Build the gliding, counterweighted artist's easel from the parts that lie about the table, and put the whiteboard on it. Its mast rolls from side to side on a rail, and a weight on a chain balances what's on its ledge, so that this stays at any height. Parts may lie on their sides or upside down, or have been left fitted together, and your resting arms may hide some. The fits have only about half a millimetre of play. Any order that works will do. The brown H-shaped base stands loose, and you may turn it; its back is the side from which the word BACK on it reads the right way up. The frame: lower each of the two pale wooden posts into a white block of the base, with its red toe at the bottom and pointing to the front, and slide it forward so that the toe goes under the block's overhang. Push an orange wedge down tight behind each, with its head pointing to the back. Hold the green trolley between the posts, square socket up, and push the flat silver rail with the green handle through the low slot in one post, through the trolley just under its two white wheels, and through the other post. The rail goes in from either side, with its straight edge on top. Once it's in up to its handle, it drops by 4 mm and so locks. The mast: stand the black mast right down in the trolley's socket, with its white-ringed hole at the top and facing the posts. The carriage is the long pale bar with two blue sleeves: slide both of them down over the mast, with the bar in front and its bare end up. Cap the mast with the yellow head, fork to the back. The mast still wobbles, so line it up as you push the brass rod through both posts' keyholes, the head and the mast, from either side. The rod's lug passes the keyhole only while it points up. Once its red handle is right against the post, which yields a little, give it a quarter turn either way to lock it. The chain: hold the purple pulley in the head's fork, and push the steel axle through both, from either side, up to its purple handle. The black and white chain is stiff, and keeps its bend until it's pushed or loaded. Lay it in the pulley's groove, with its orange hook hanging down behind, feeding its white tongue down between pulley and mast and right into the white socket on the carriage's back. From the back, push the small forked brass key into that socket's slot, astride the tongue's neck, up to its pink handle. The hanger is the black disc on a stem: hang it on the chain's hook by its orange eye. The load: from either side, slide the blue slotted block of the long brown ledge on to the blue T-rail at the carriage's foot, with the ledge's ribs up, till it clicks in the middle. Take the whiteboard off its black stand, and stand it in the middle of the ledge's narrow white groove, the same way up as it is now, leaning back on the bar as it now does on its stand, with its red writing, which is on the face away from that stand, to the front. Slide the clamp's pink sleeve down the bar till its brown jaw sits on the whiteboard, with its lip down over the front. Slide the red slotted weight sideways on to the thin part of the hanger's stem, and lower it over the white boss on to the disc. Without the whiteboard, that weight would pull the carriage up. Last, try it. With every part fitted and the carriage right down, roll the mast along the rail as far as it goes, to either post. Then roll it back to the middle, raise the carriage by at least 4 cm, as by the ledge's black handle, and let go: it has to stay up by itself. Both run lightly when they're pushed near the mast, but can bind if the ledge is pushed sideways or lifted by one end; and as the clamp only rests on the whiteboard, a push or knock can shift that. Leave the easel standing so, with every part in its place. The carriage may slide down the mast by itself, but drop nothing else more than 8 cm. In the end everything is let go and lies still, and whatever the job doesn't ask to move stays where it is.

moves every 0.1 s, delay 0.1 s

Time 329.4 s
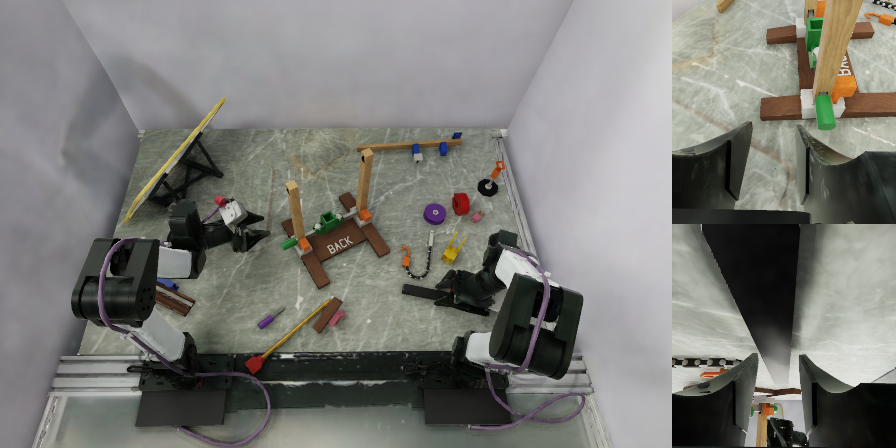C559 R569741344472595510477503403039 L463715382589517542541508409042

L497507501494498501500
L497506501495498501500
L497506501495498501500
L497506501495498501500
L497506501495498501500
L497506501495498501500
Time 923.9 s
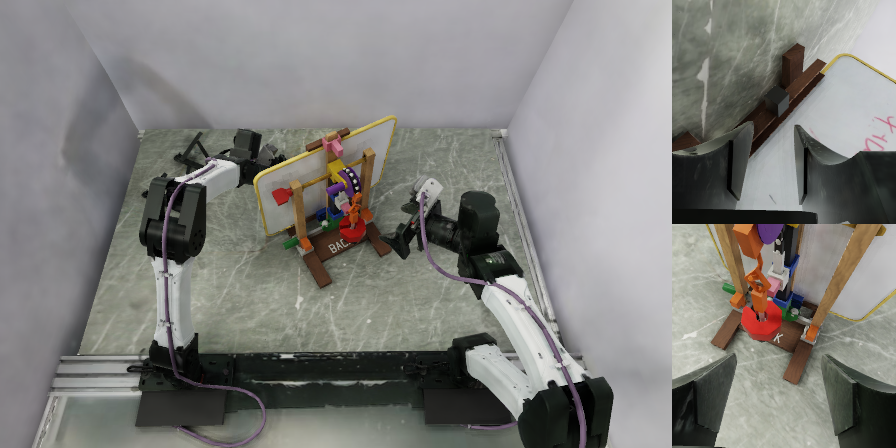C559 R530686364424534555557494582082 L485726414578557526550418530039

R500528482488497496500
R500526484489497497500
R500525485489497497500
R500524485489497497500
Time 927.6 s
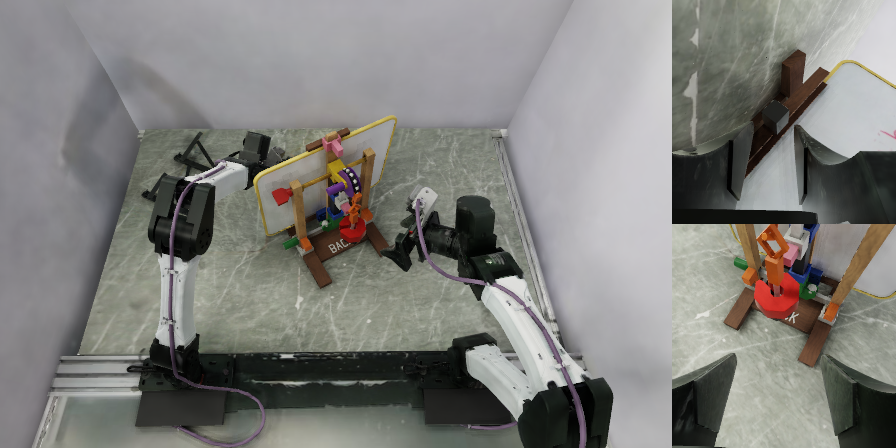C559 R530693360424542549555501584082 L490730415578557525549418531039

L509508507
L509507507
L507506506
L506505506
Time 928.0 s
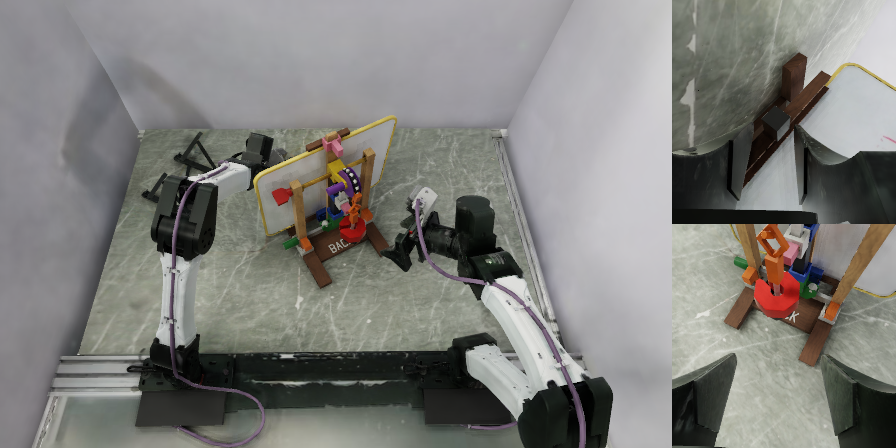C559 R530693360424542549555501584082 L491731415578557525549419531039

L505504505
L505504505
L505504505
L505504505
L505505505
L505505505
L505504504
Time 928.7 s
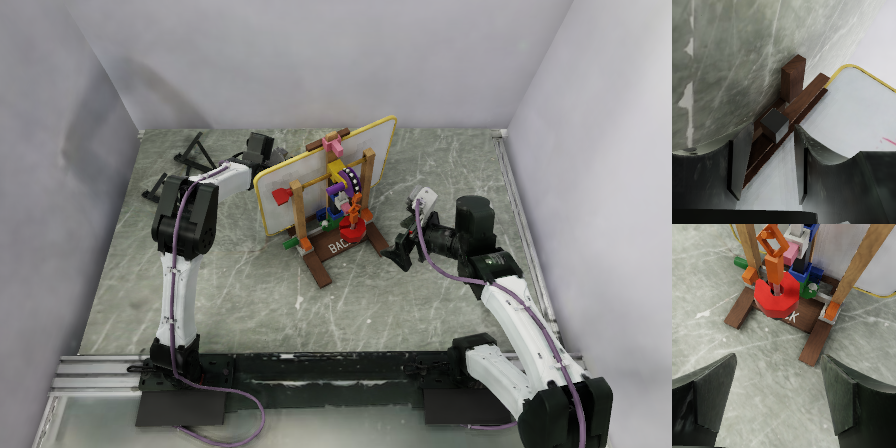C559 R530693360424542549555501584082 L491731416578557525549418530039

L504503503
L503503503
L503503503
L503502503
L503503503
L503503503
L503503503
L503503503
L503503503
L503502503
L502502502
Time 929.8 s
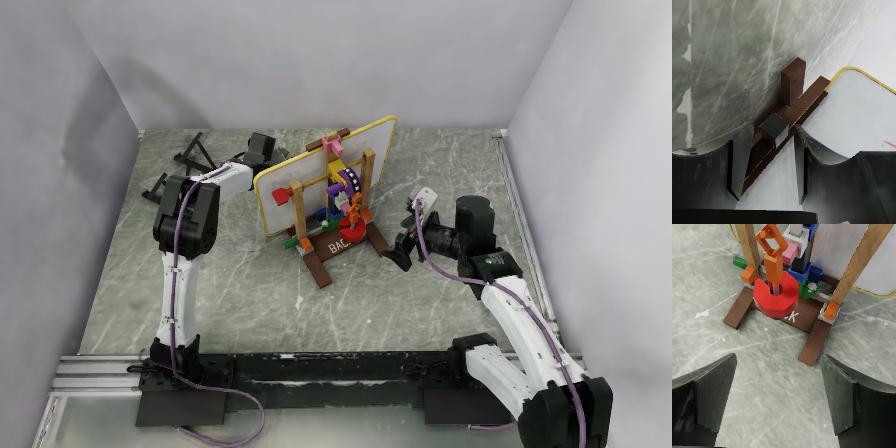C559 R530693360424542549555501584082 L492732416578557526550418530039

hold
hold
hold
L500500500500500500460
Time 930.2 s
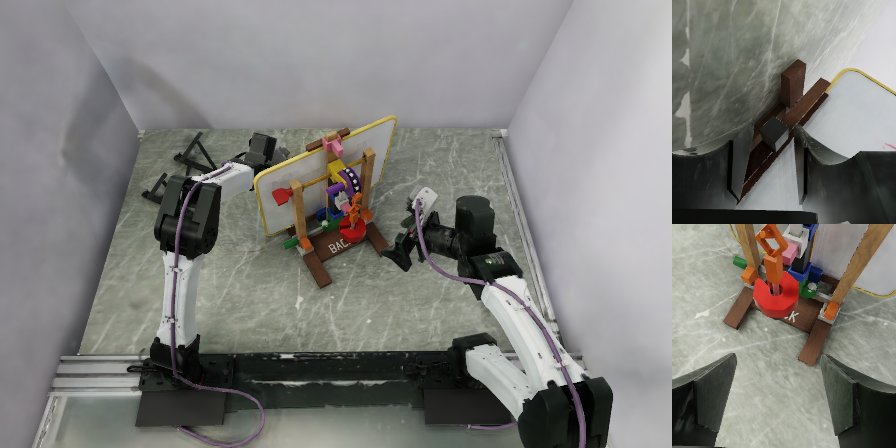C559 R530693360424543549555501584082 L492732416578557526550418529039

L500500500500500500460
L500500500500500500474
L499501500499500500476
L499500500499500500476
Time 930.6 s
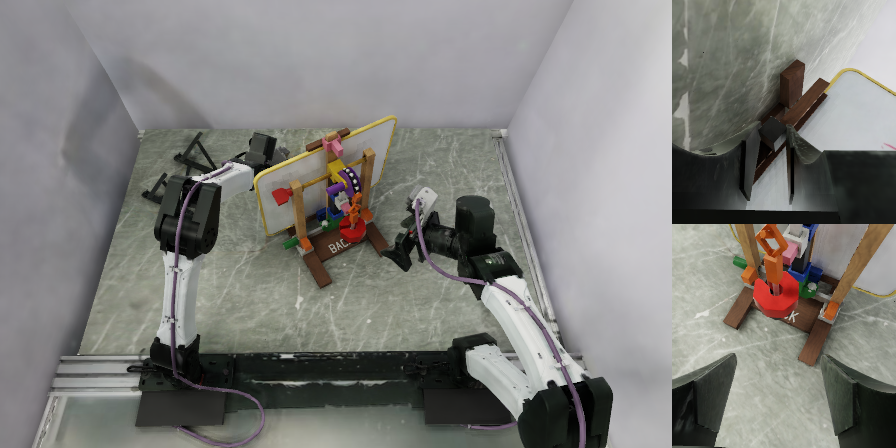C559 R530693360424543549555501584082 L493732417578557526549418530025

L499500500499500500476
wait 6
L501501500
L503501501
L505502502
L507502504
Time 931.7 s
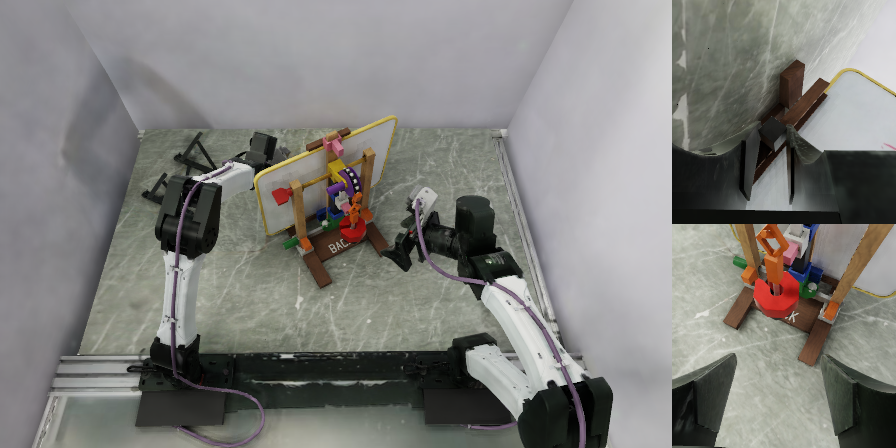C559 R530693360424543549555501584082 L493732417578557525550418529025

L506502503
L506502503
L507502504
L507502504
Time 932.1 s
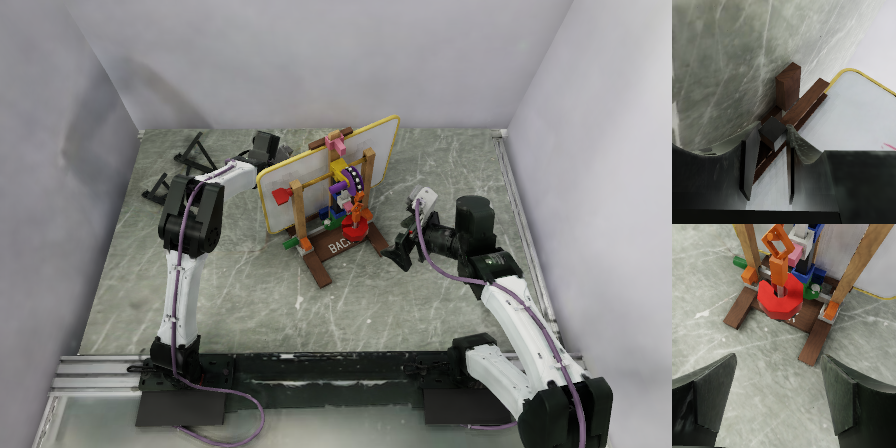C559 R530693360424543549555501584082 L495732418579556525550418529025

L508502504
L508502504
L507502504
L508502504
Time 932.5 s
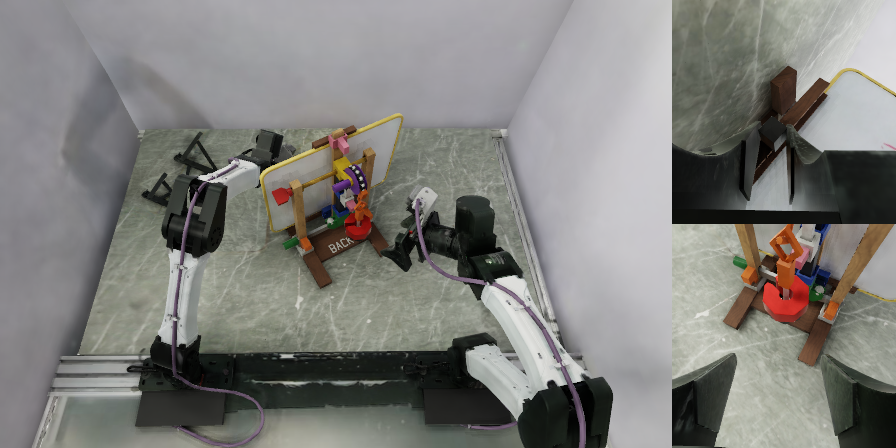C559 R530693360424543549555501584082 L497732419579556525549418529025

L508502504
L508502504
L507502504
L506502503
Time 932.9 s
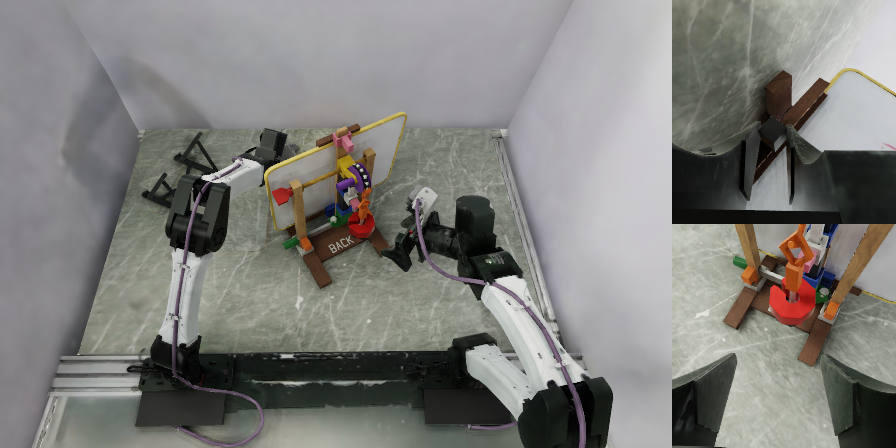C559 R530693360424543549555501584082 L499732420579556525549418528025

L506502503
L505502503
L505502503
L505502503
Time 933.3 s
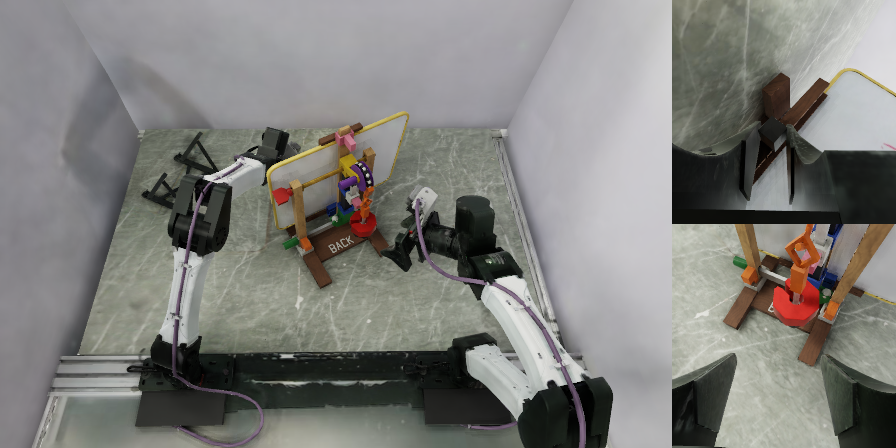C559 R530693360424543549555501584082 L500732420579557524550418529025

L505502503
L504502503
L504502503
L504501503
L505501502
L504502502
L504501503
L502502501
L499501500
L497501498
L494502497
L492502496
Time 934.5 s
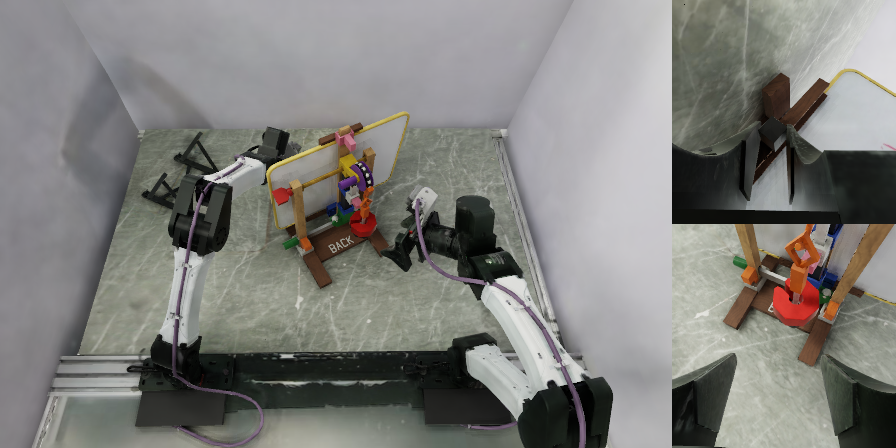C559 R530693360424543549555501584082 L500732420579556524550418529025

L490502494
L488502493
L488502490
L488502491
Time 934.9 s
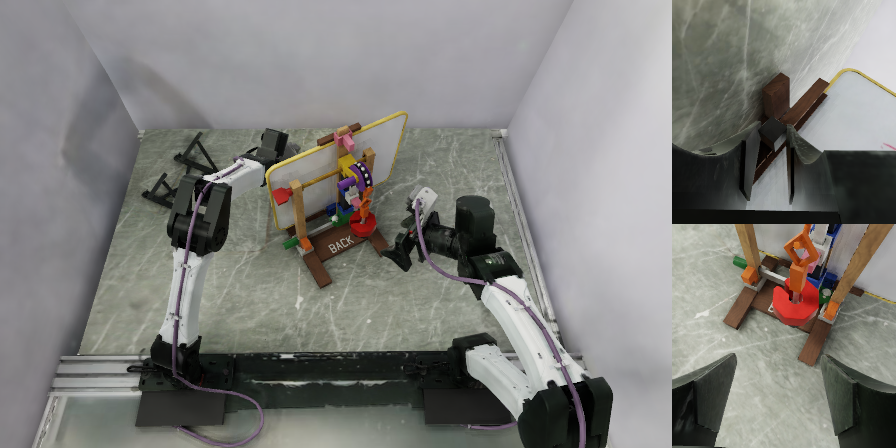C559 R530693360424543549555501584082 L499732420579555525548417529025

L487502490
L486502489
L484502488
L483502488
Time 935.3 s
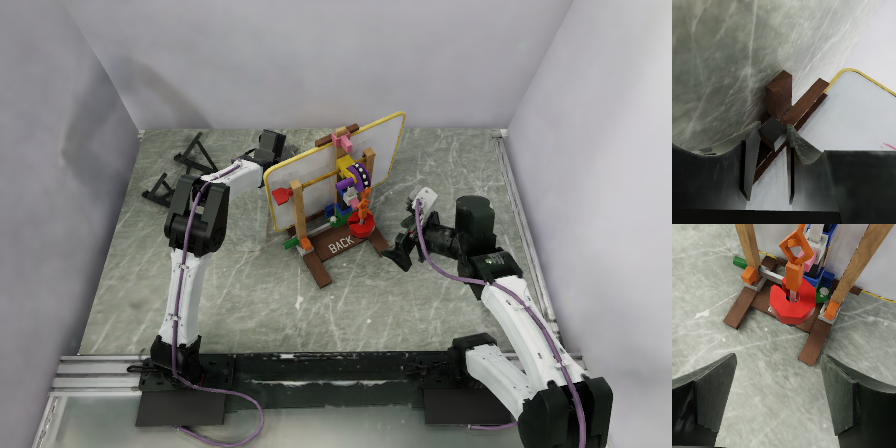C559 R530693360424543549555501584082 L497732419579556526548418530025

L483502488
L484502488
L484502488
L484502488
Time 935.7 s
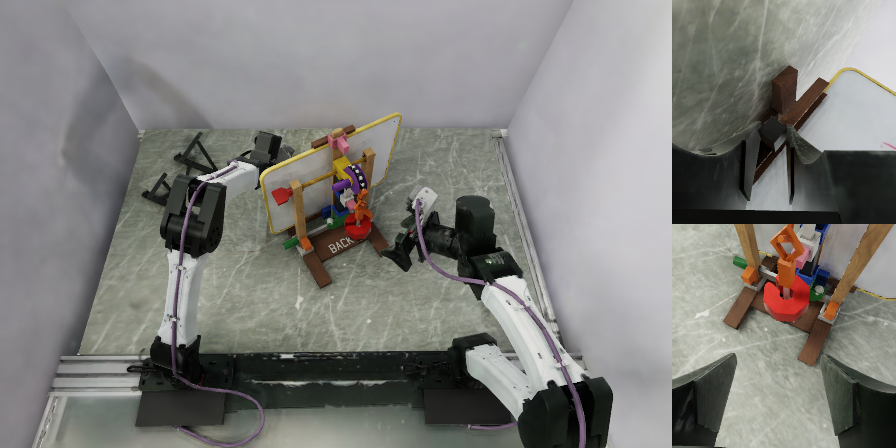C559 R530693360424543549555501584082 L495732418579555526548418530025

L485502489
L485502489
L487502490
L488502490
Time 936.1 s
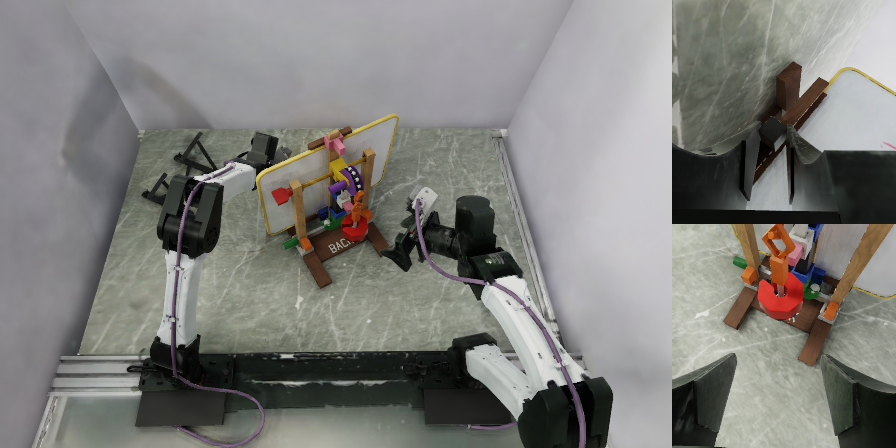C559 R530693360424543549555501584082 L494732417579555525548418530025

L489502491
L490502491
L490502492
L491502492
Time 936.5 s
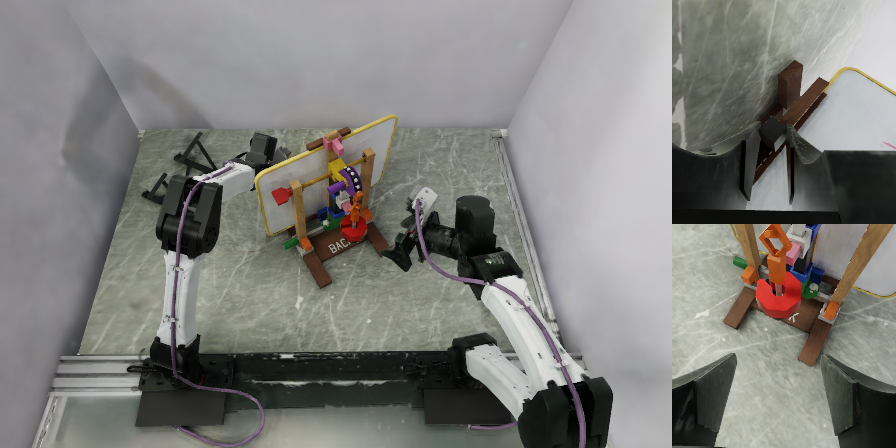C559 R530693360424543549555501584082 L493732417579555525548417530025

L491502492
L491502492
L491502492
L491502492
L492502493
L495502494
L498502496
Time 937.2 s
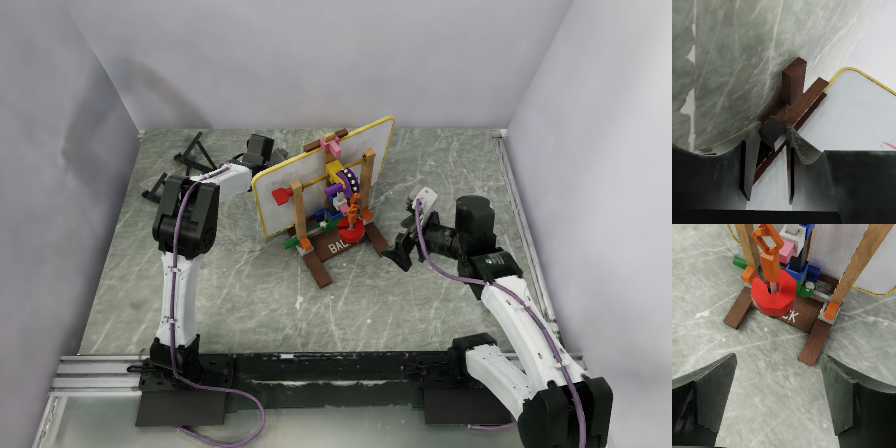C559 R530693360424543549555501584082 L491732416579556526548418530025

L499502497
L500502497
L500502497
L500502497
L500502497
L500502497
L500502497
L500502498
L500502498
L500502499
L499502499
L499502499
L499502499
L499502499
L500499500
L500496500
L501496500
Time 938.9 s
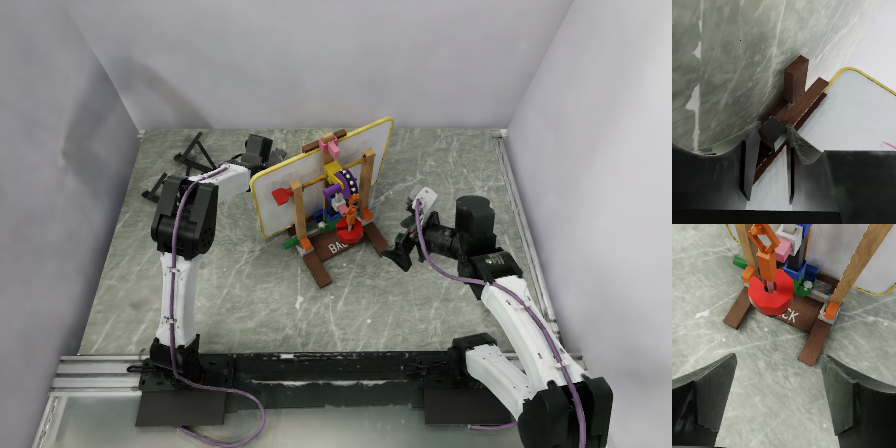C559 R530693360424543549555501584082 L490732415579556526549418530025

L501493500
L502490500
L502488501
L503486501
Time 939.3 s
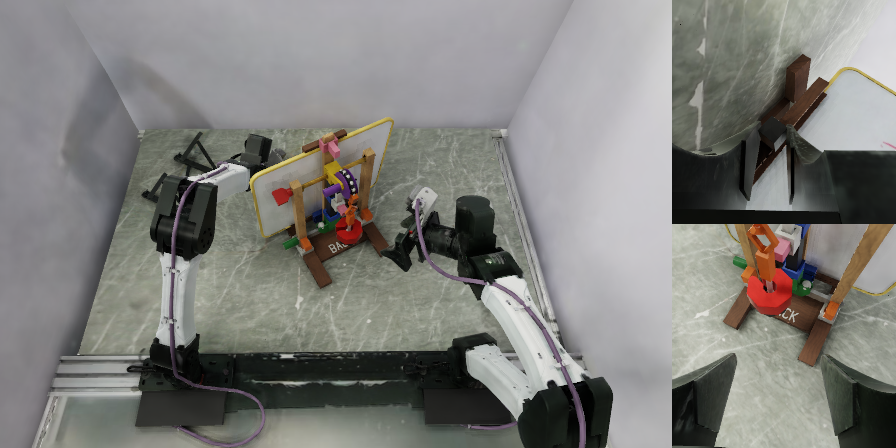C559 R530693360424543549555501584082 L490732415578557525550419530025

L504483502
L505480502
L505480502
L506478503
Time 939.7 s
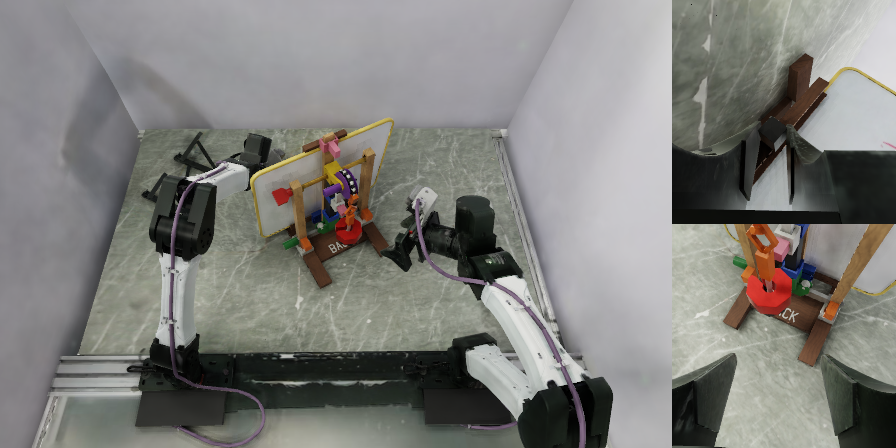C559 R530693360424543549555501584082 L489732414577559525551420531025

L506475503
L507472503
L507472503501500497490
L507470503501500496490
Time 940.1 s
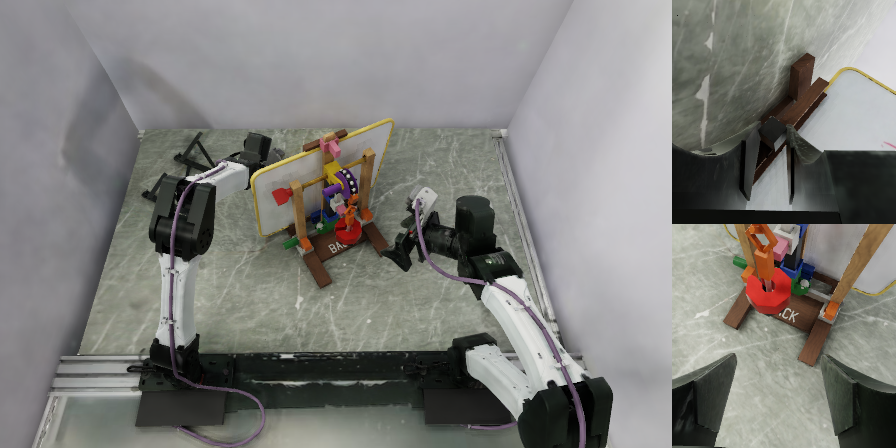C559 R530693360424543549555501584082 L488732414576560525553421531025

L508467504501500496490
L508465504501500495490
L509462504501500495490
L509460504501500494490
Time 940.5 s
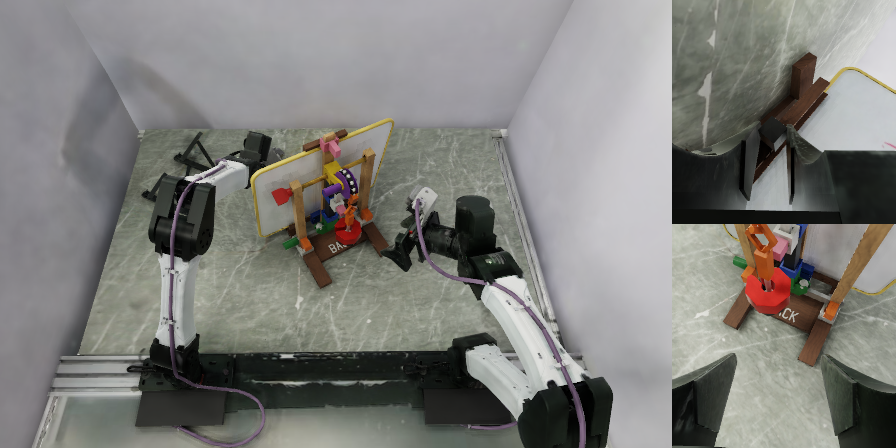C559 R530693360424543549555501584082 L488731414575561525554422531025

L509460504502500494490
L510458505502500493490
L510456505502500493490
L510455505503500493490
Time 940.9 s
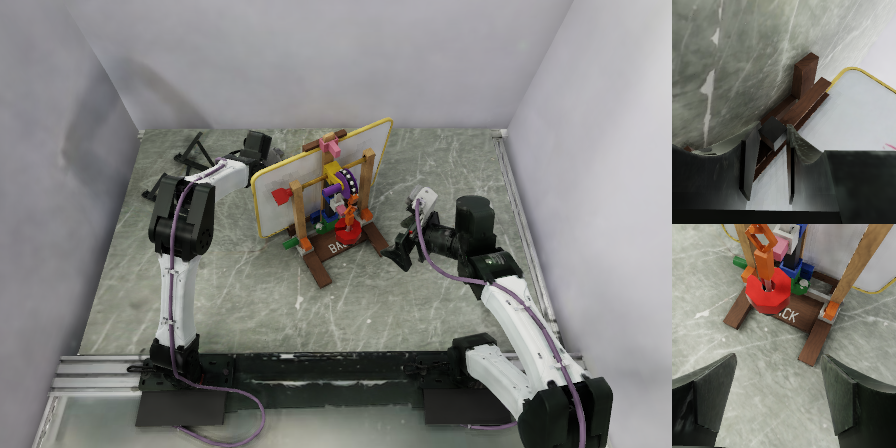C559 R530693360424543549555501584082 L488731414574563524555423532025

L511454505503500492490
L511454505503500492490
L511454505503500492490
L511454505503500492490
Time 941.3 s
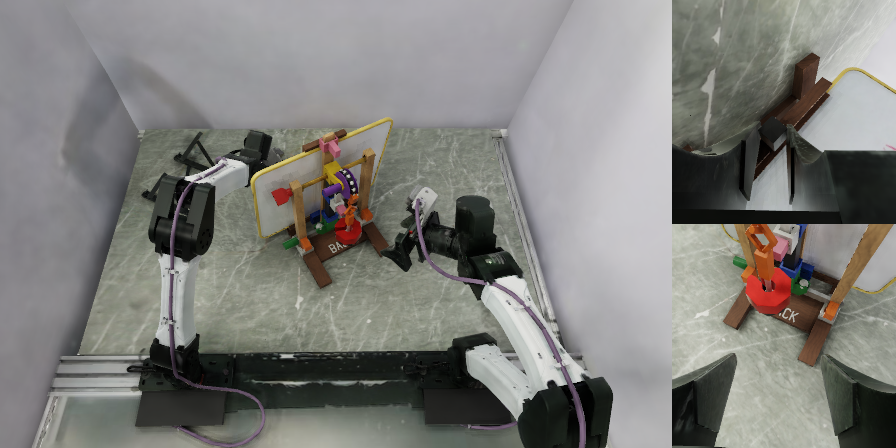C559 R530693360424543549555501584082 L488731414573563524555423533025

L511454505503500491490
L511455505503501491490
L511455505503501491490
L511455505503501491490
L511454505503501491490
L511461505504501490490
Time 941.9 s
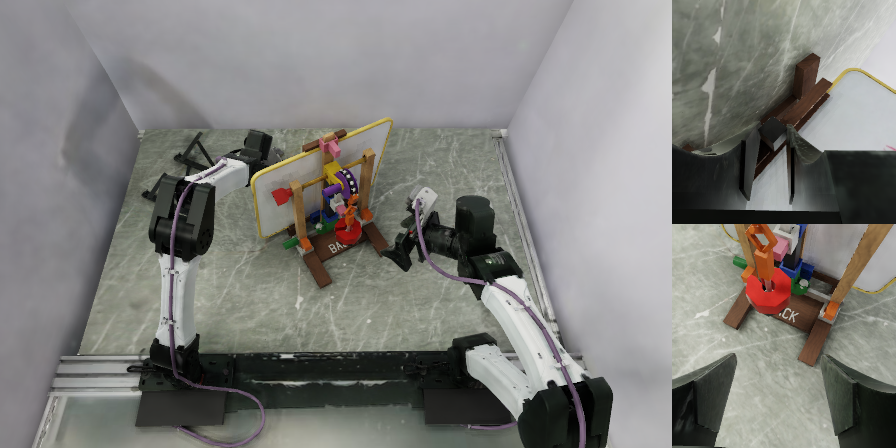C559 R530693360424543549555501584082 L488731414573564524556424533025

L512469506504501490490
L512475506504501489490
L512479507504501488490
L513482507504501488490
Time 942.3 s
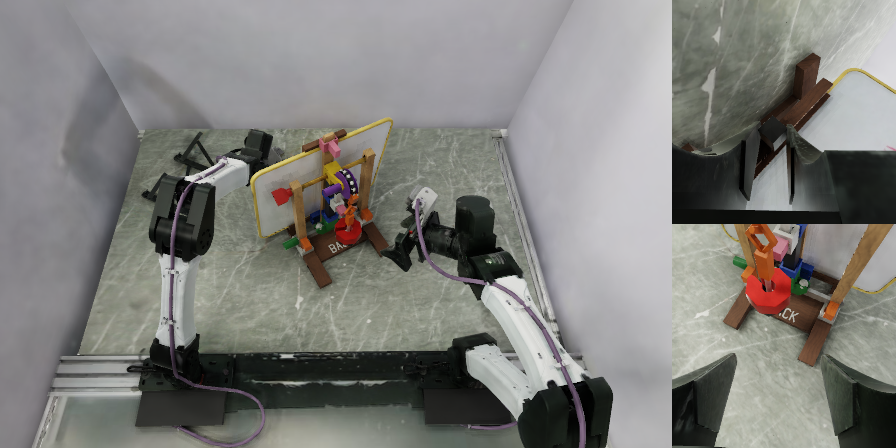C559 R530693360424543549555501584082 L488731414573564524556424532025

L513484507504501488490
L513486507504501489490
L512489507504501489490
L512492507504501489490
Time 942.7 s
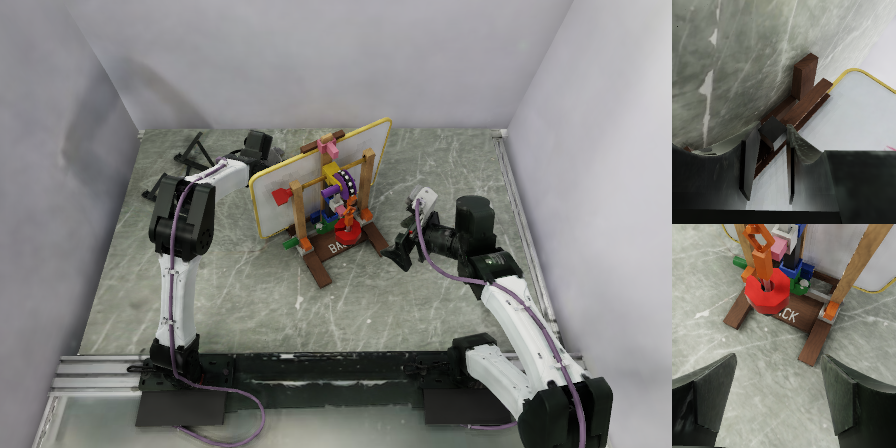C559 R530693360424543549555501584082 L488731414574562525555423531025

L512495507504501489490
L512494507503501490490
L511494507503501491490
L511494506503501492490
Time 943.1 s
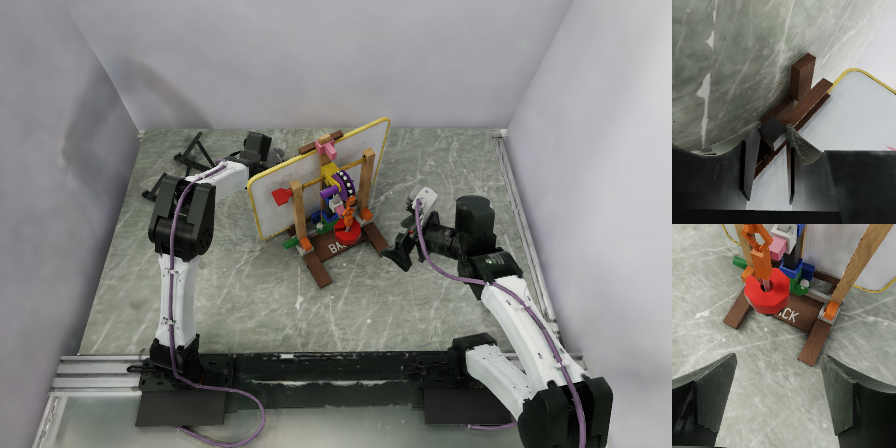C559 R530693360424543549555501584082 L488731414575561525553421531025

L511494506503501492490
L511494506503501492490
L511494507503501492490
L511494506503501492490
L510494506503501492490
L510494506503501492490
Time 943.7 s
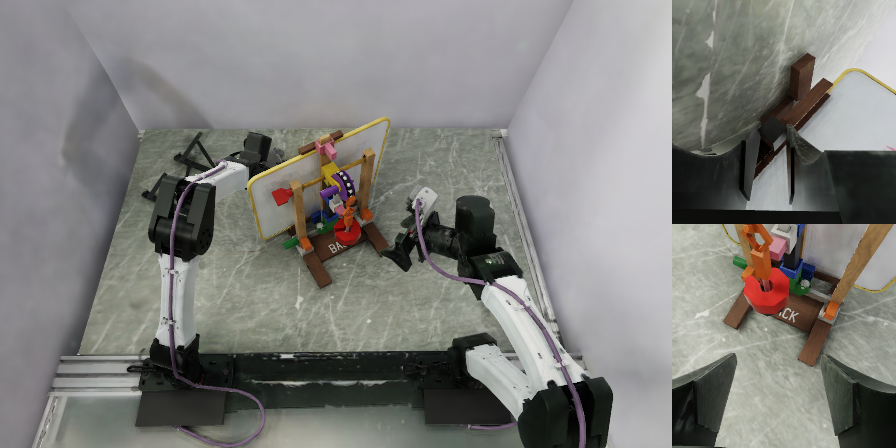C559 R530693360424543549555501584082 L488731414576560525553421531025

L510494506503501493490
L510494506503501493490
L510494506503501493490
L510494506503502493490
L510494506503502493490
L510494506503502493490
L510494506503501493490
L510494506503501493490
L510494506503501493490
L510494506503501493490
L510494506503501493490
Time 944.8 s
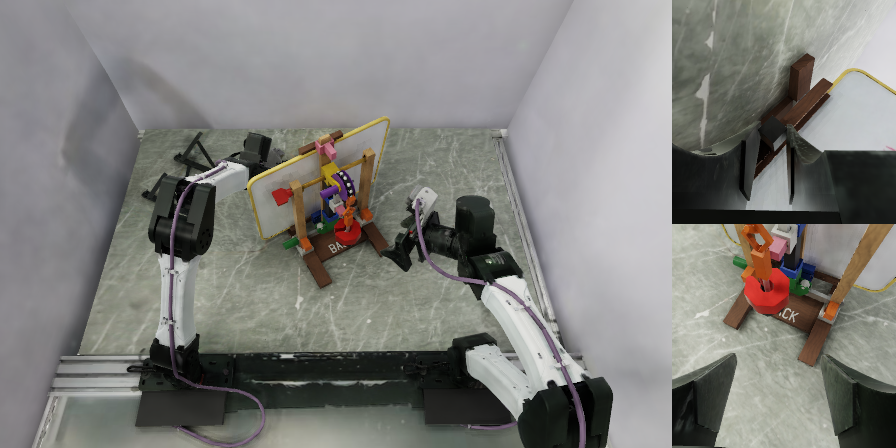C559 R530693360424543549555501584082 L489731414576560526552420531025

L509494506503501493490
L509494506503501494490
L509494506503501494490
L508494506503501494490
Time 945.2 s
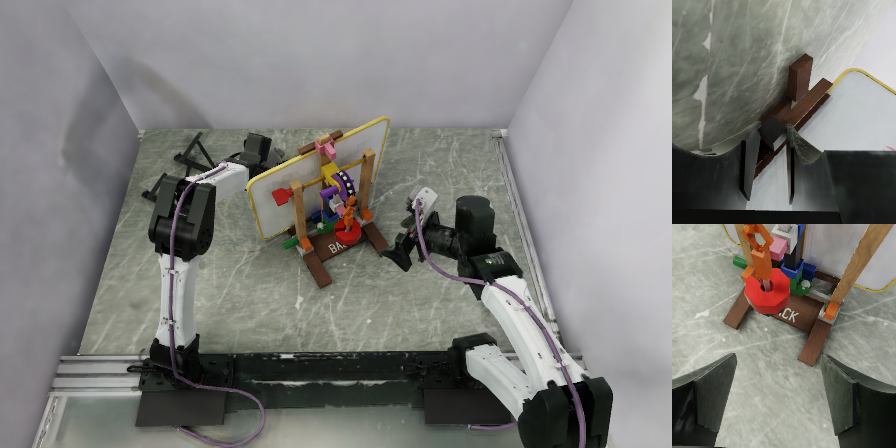C559 R530693360424543549555501584082 L489731415577559526551420531025

L508494506503501494490
L508494505503501494490
L508494505503501495490
L508494505503501495490
L508494505502501495490
L508494505502501495490
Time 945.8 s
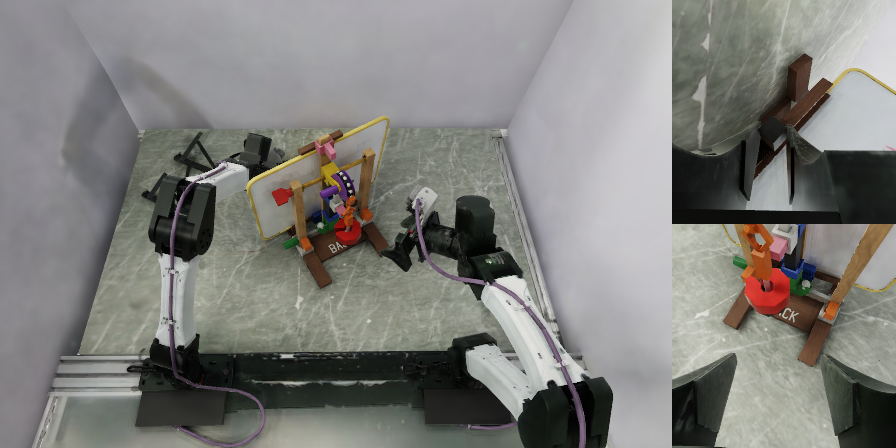C559 R530693360424543549555501584082 L489731415577559526551420531025

L508492504502502494507
L508491503502502494500
L508491503502502494500
L508491503502502494500
L508490503502502494500
L508488503502502494500
L508487503502502494500
L507485503502502494500
L507484503502502494500
L507483502502502495500
L507483502502502495500
L507483502501502494500
L507483503501502494500
L507483503502502495500
L507483502502502495500
L507483502501502495500
L507483503501502494500
L507483503501502494500
L507483503502502495500
L507483502502502495500
L507483503502502495500
L507483503502502495500
L507483503502502495500
L507483502501502495500
L507483503502502494500
L506478507504503495500
L506473512507504494500
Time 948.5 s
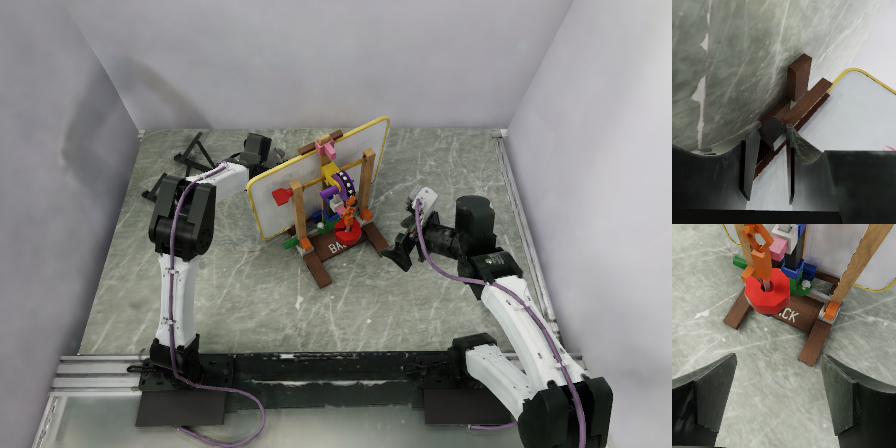C559 R530693360424543549555501584082 L489731415577558526551419530025

L506474512506505495500
L506477511506506495500
L503483509505504497500
L501489508504503499500
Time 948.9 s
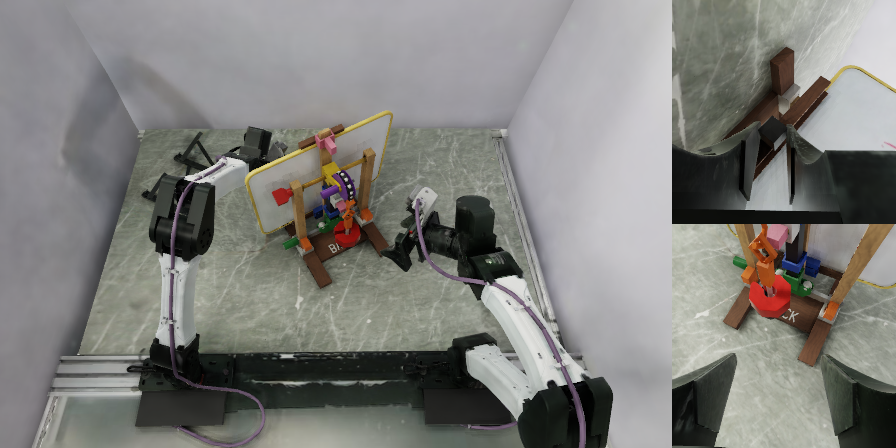C559 R530693360424543549555501584082 L491725416581554523548416526025

L499492507503501500500
L498493508503500500500
L498495507503500501500
L498496507503500501500
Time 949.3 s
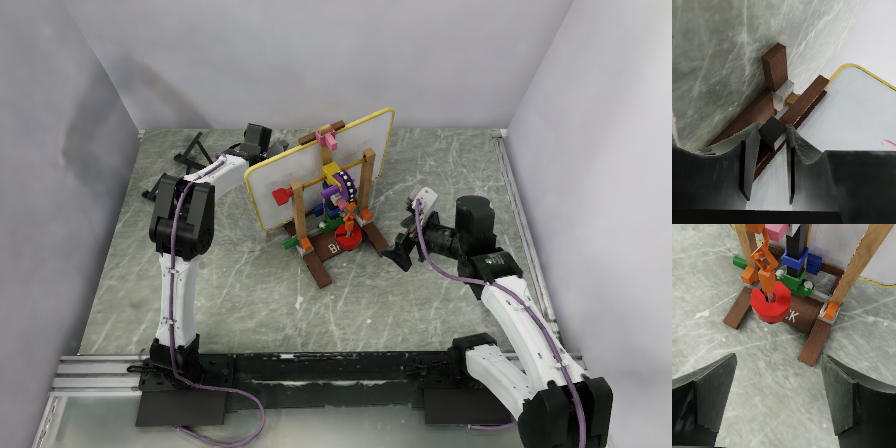C559 R530693360424543549555501584082 L492724416581554523548416525025

L498496508503500501500
L498496507503500501500
L498497507503500501500
L498498508503500501500
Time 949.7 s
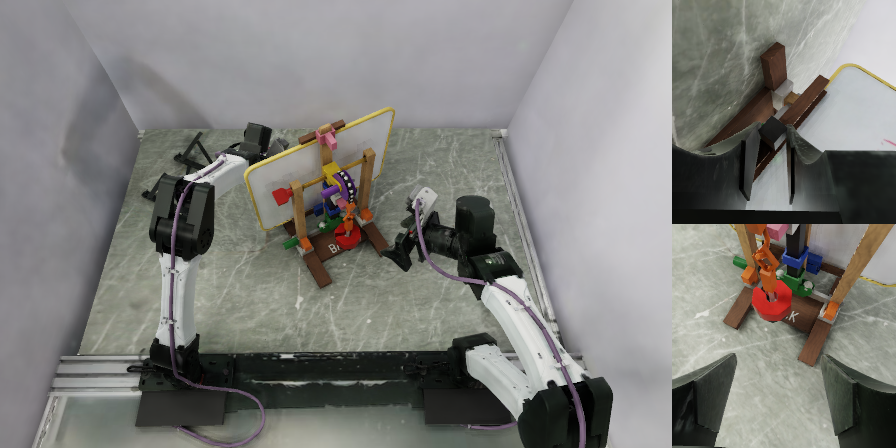C559 R530693360424543549555501584082 L492723416581554522548416525025

L498498507503500501500
L498498507503500501500
L498499507503499501500
L498499507503499501500
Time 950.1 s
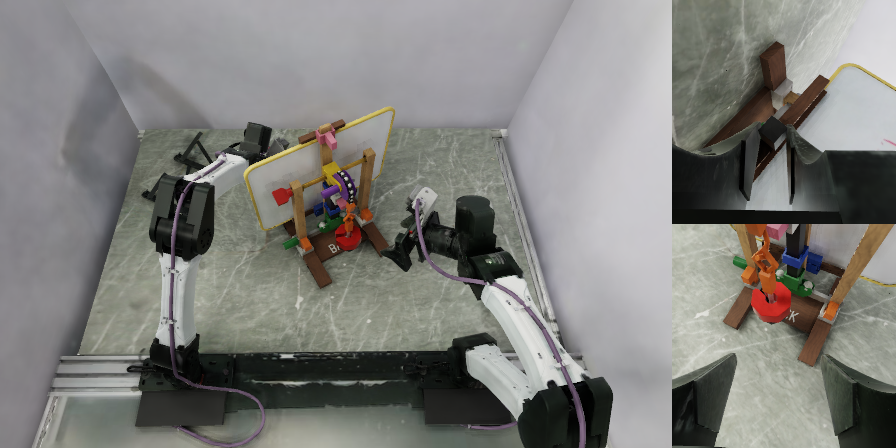C559 R530693360424542549555501584082 L492723416581554522548416525025

L498499507503499501500
L498499508503499501500
L498499507503499501500
L498499507503499501500
L498499507503499501500
L498499507503499501500
L498499507503499501500
L498499507503499501500
L498499507503500501500
L499499506503500501500
L499500505
L500500505
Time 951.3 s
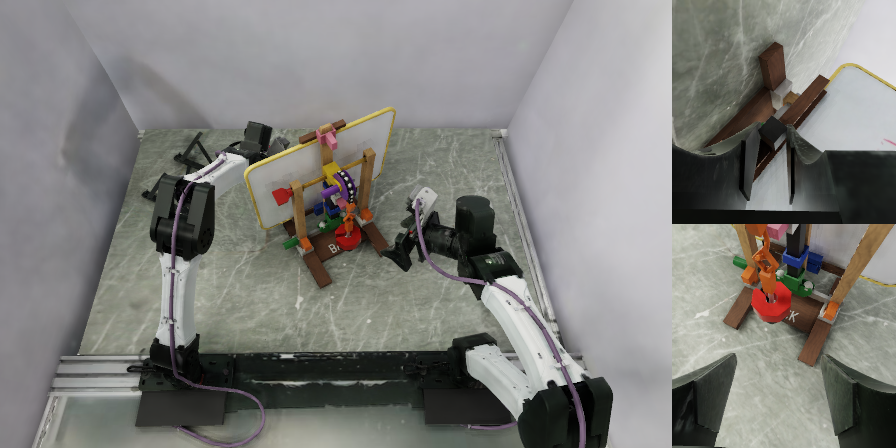C559 R530693360424542549555501584082 L492723416582554522549416524025

L500500504
L499498504
L499496504
L500493504
L500490504
L500489504
L499487504
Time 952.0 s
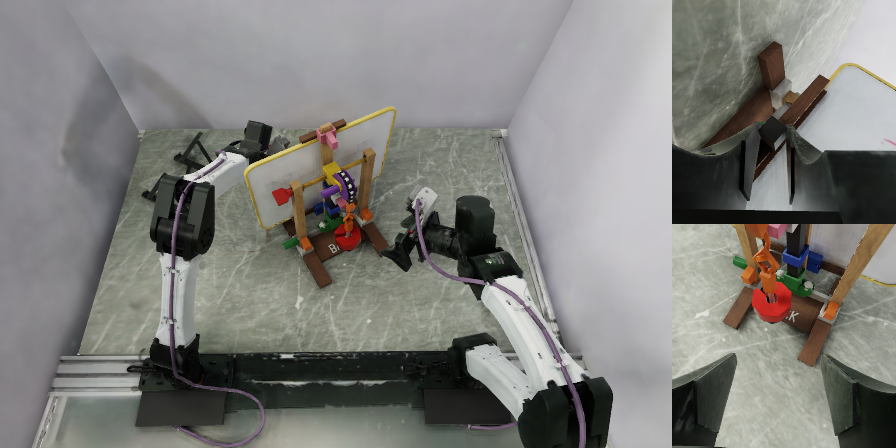C559 R530693360424542549555501584082 L492722416581554522549416524025

L499486503
L499486503502498501500
L499486503
L499485503
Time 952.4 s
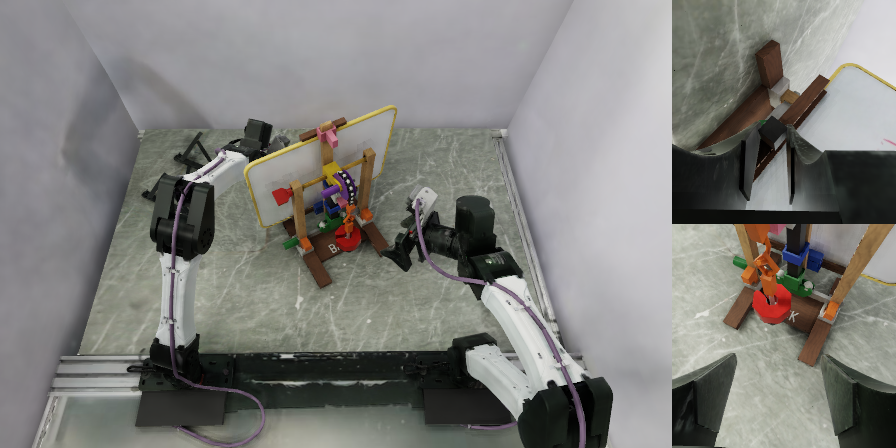C559 R530693360424542549555501584082 L492721416581554521549416524025

L499486503502498501500
L499486503502498501500
L499487504502498501500
L498488504503498501500
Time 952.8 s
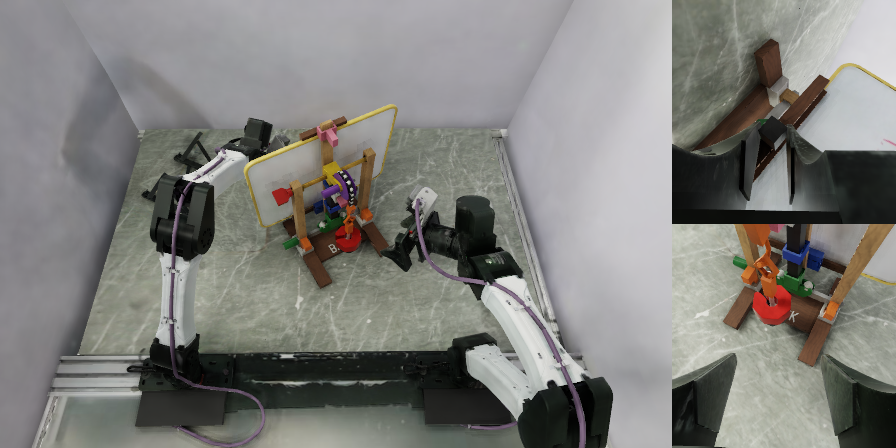C559 R530693360424542549555501584082 L492721416581554521549417525025

L498488504503498501500
L499489504503498501500
L499489503503498501500
L499489503503498501500
L498489504503498501500
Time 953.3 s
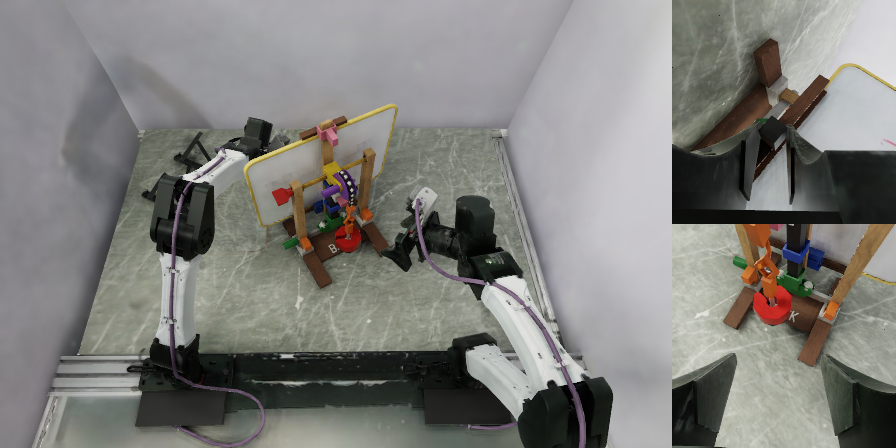C559 R530693360424542549555501584082 L492721416581554521549417525025

L498489504503498501500
L498489504503498501500
L498489504503498501500
L498487504503497501500
L499486503503497501500
L499485503503497501500
L499483503503497501500
L498482504503496501500
L498482503503496501500
L498482503503496501500
L498483504503497500500
L498484503503497500500
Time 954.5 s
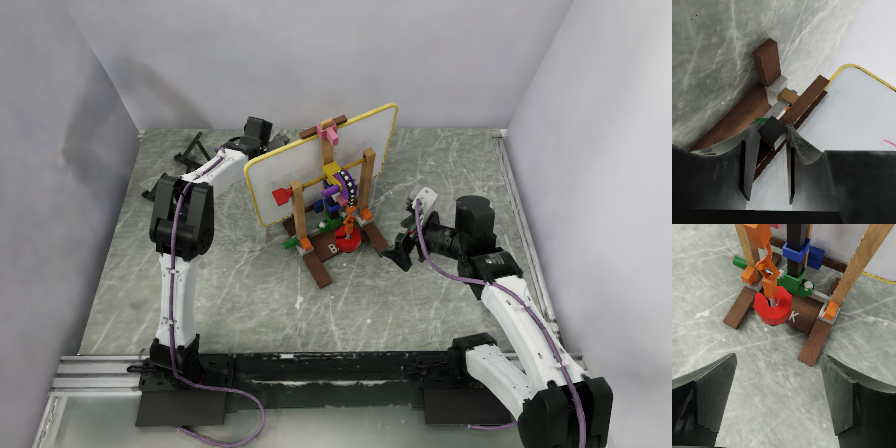C559 R530693360424542549555501584082 L492720416581555521550417525025

L498485503502497500500
L499484503502497500500
L499484503503497500500
L499484503503497500500
L499484503503497500500
L499484503503497500500
L499483503503497500500
L499482502502498500500
L500483502
